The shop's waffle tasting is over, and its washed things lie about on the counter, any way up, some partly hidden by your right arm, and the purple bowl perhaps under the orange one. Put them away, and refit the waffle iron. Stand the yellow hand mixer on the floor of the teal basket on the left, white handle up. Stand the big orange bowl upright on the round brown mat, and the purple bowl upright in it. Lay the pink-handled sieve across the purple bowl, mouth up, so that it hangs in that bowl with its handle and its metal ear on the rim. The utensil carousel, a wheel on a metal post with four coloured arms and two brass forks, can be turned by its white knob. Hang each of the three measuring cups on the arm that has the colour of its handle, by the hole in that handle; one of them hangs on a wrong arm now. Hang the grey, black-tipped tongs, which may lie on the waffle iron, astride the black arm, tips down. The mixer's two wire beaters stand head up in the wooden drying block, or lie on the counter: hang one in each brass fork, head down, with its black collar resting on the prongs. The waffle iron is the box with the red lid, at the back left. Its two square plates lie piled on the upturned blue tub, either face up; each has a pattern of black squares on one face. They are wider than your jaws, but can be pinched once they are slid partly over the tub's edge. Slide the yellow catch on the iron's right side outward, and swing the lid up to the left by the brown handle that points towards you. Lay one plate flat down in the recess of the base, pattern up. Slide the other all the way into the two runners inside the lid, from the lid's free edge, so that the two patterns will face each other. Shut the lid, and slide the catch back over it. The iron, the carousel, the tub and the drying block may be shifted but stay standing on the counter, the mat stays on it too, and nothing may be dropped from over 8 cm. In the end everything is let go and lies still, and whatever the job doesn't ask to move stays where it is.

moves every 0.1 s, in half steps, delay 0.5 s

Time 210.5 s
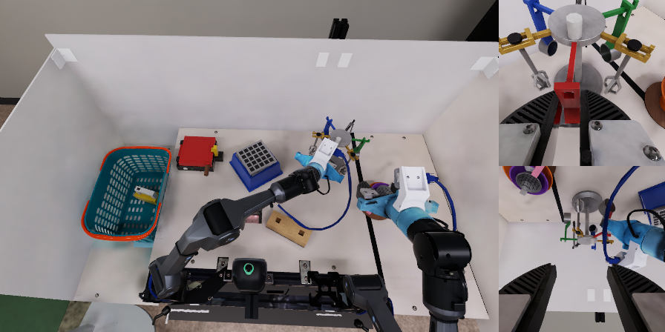C559 R579651324504562578400500505063 L564695371548561562580499439020

L498504502
L496504502
L496502500
L498502500
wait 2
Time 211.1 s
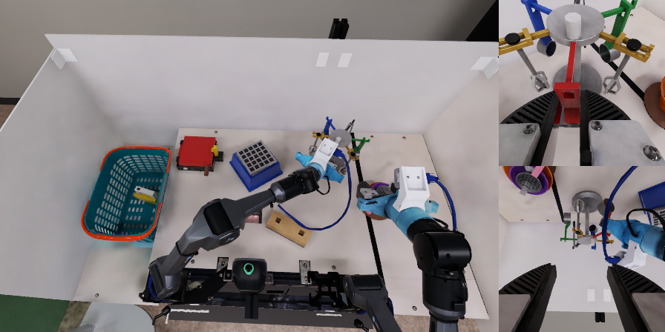C559 R579651324504562578400500505063 L564696371549561562579499439020

hold
hold
hold
hold
hold
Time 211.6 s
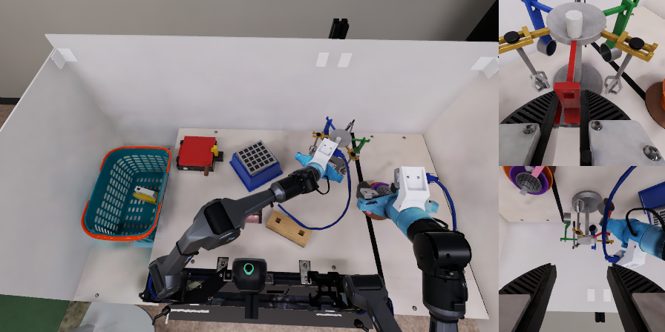C559 R579651324504562578400500505063 L564697372549561562579499439020

hold
hold
hold
hold
L504498506
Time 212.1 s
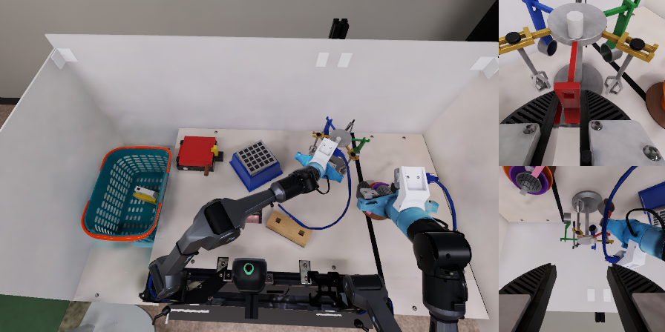C559 R579651324504562578400500505063 L564696372548561562580499440020

L509498511
L513500513
L513502513
L513508513
L511510513
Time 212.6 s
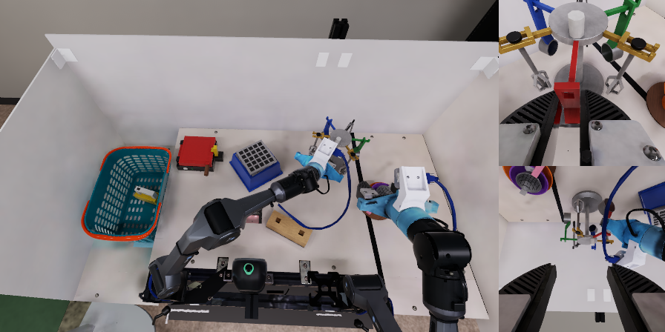C559 R579651324504562578400500505063 L564696372548561563580499440020

L507510508
L504508504
L502504500
hold
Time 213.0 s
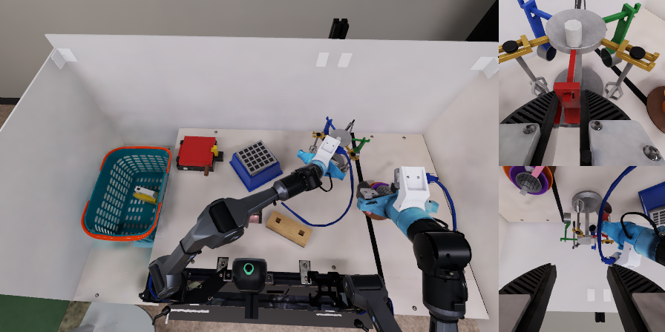C559 R579651324504562578400500505063 L566696374548561563580499439020

hold
hold
L500500498500500498515
L500500498500500500515
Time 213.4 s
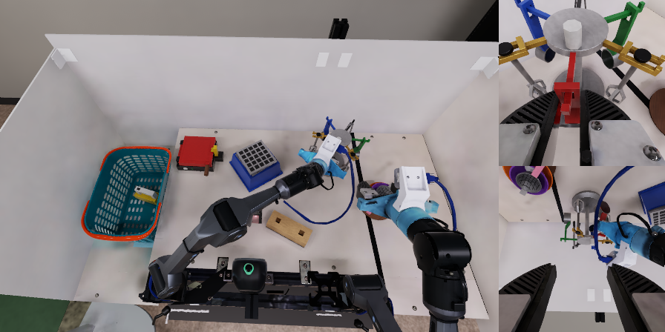C559 R579651324504562578400500505063 L567697376548561563580500440020

L500500498500500500512
hold
hold
hold
hold
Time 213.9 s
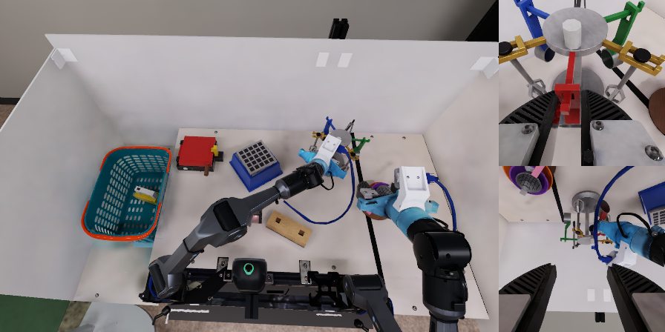C559 R579651324504562578400500505063 L567697375548561562580499439027

L487486481
L476470460
L467454448
L468440436
L442456468498496500500
L414478505494490506500
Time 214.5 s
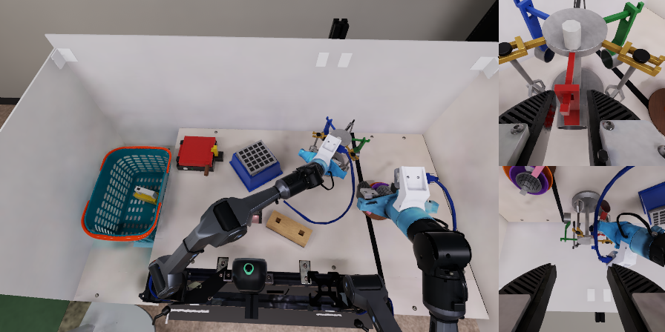C559 R579651324504562578400500505063 L567697375548562562580499440033

L395506543491482509500
L385528569487478513500
L381542575485478513500
L383546571485478513500
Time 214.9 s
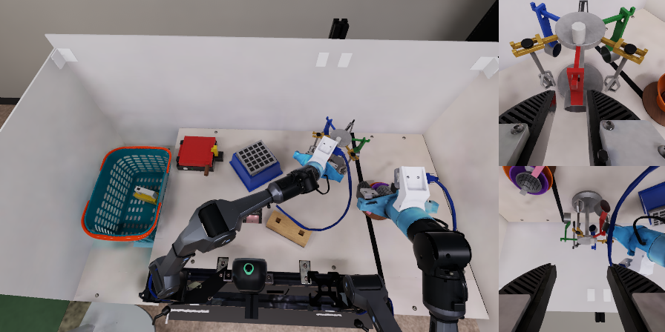C559 R579651324504562578400500505063 L560689368547562563580499440033

L382544563483480513500
L382542557483480511500
L379540550483480509496
L377540546481480509500
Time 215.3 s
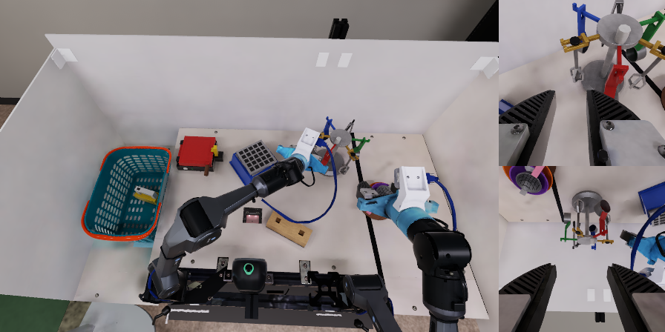C559 R579651324504562578400500505063 L544688375540565565585500448033

L375540538482480507500
L374540532482480507500
L372540526480480505500
L370538522480480505500
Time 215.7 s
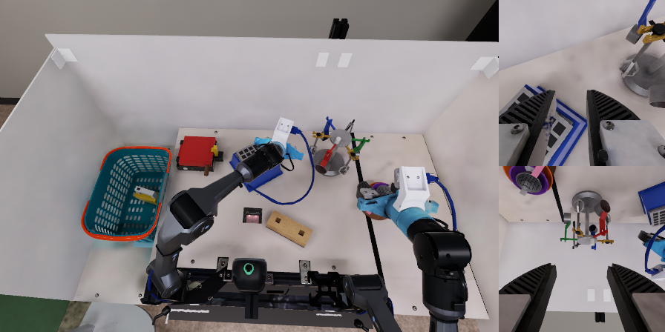C559 R579651324504562578400500505063 L524693386528572564591502459033

L371538514480480503500
L371538506480480501500
L380536500480482501500
L388534495480482499500
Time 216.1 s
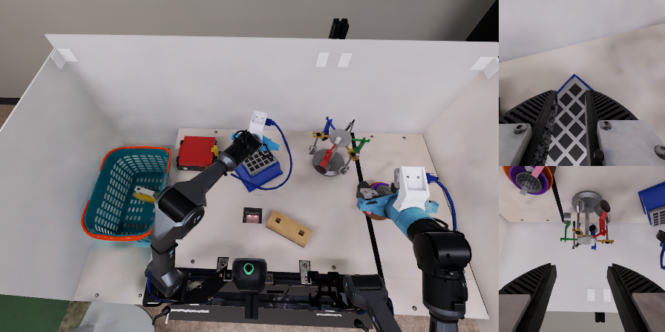C559 R579651324504562578400500505063 L503698394517578560595502470030

L404528490482484499500
L419526487484486497500
L453518487490494497500
L483512489494498498500
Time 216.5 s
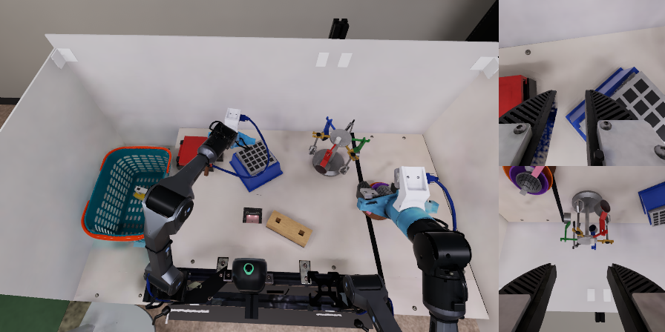C559 R579651324504562578400500505063 L481703398509584554598501482030

L501508492
L506506494
L506506494
L506506494
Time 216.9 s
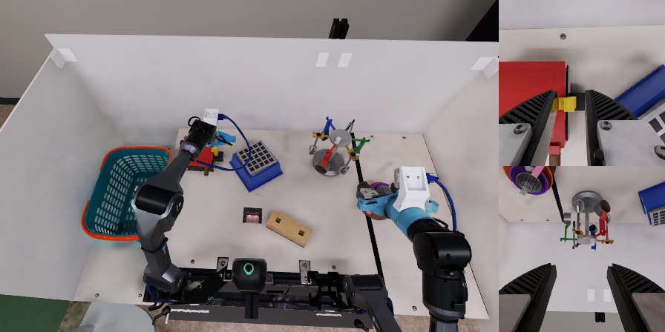C559 R579651324504562578400500505063 L463707398504587548600500492030

L506506496
L504504498
L504502498
hold
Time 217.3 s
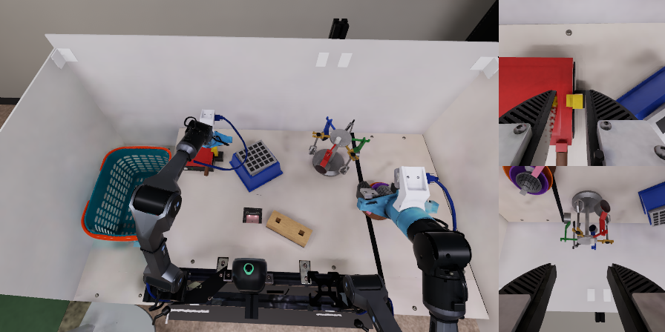C559 R579651324504562578400500505063 L462707397504588547600499493030

hold
L506518498
L510534499498502500500
L514540501
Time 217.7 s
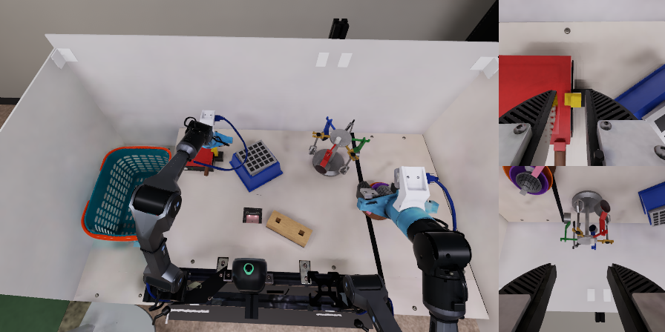C559 R579651324504562578400500505063 L462708397505588547600498492030

L516538503
L520528503
L522518503
L522510503
L524506504
L528506504
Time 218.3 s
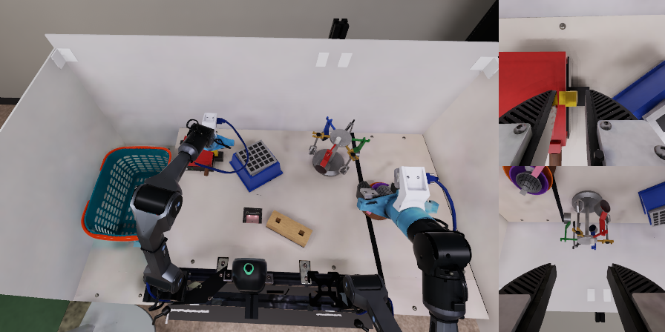C559 R579651324504562578400500505063 L464711396506588546600498491030

L528504504
L518504503
L512504503
L512504505
